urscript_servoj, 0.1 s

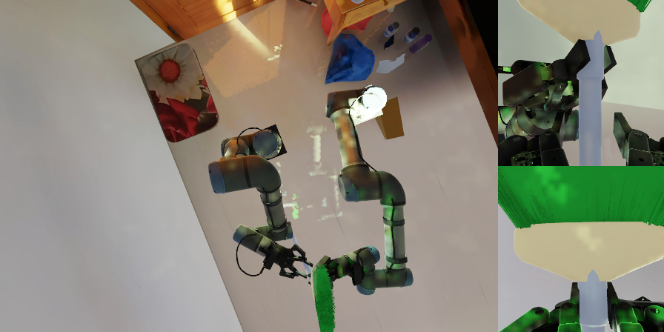R joints -286 -149 -36 84 32 -89, -550 282 904, 15 84 51, 95 -27 15, 24. L joints 79 -104 -118 54 143 12, -535 288 844, -74 -67 12, -67 74 -7, 47. Camera -63 222 2140, 0 10 -100, -37 -92 -9
servoj([-4.9991, -2.6076, -0.6237, 1.4718, 0.5534, -1.5495]) # right
rq_move(185) # right
servoj([1.3724, -1.8115, -2.0674, 0.9388, 2.4988, 0.2123]) # left
rq_move(117) # left

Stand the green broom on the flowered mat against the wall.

rq_move(254) # right
servoj([1.3774, -1.8117, -2.0642, 0.9356, 2.4938, 0.2101]) # left
rq_move(114) # left
